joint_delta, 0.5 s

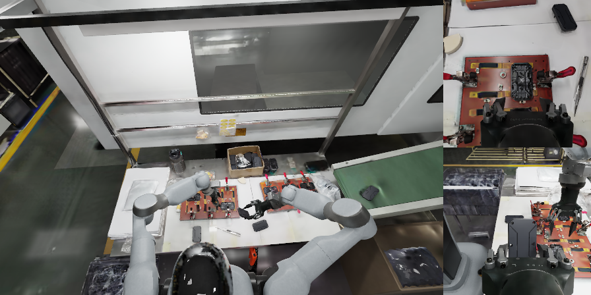R joints 56 36 -132 99 66 21 -43, 390 -183 493, 0 76 -65, 100 0 0, 57. L joints -9 -72 74 -61 -37 31 50, 542 -44 345, -2 -34 -94, -100 5 0, 68. Camera -60 -54 1649, 64 -2 -77, -6 -100 -3

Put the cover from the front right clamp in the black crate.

R500500500500500500500483 L525481504534503489482501
